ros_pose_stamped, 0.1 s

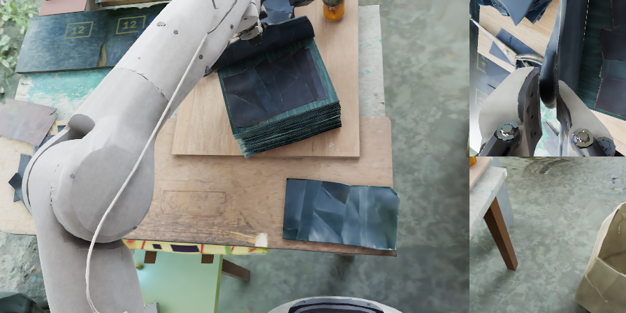R 456 -336 292, 93 27 -24, 28 -96 1, 126. L 650 170 217, 45 2 -89, -84 -31 -43, 8. Camera 149 1 867, 33 26 -91, 8 -97 -25
right_pose: {position: {x: 0.4559, y: -0.3360, z: 0.2915}, orientation: {x: -0.778, y: -0.115, z: -0.612, w: 0.085}}
right_gripper: {position: 0.1262}
left_pose: {position: {x: 0.6504, y: 0.1696, z: 0.2169}, orientation: {x: -0.789, y: 0.568, z: -0.183, w: 0.143}}
left_gripper: {position: 0.0081}

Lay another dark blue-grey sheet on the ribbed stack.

left_pose: {position: {x: 0.6383, y: 0.1645, z: 0.2151}, orientation: {x: -0.791, y: 0.573, z: -0.171, w: 0.127}}
left_gripper: {position: 0.0000}
